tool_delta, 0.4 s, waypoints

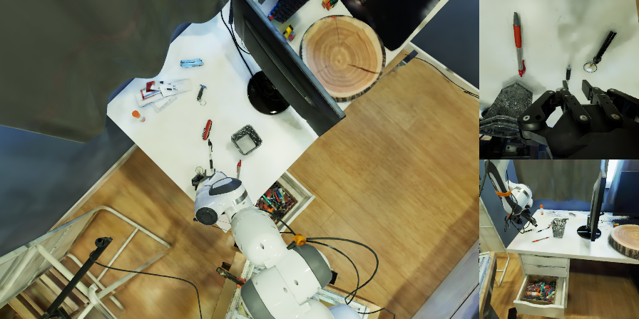R -115 1396 96, -4 88 47, -100 0 -10, 33. Camera 1474, 0 99 10, 100 0 0

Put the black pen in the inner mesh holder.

R499499570500500500499
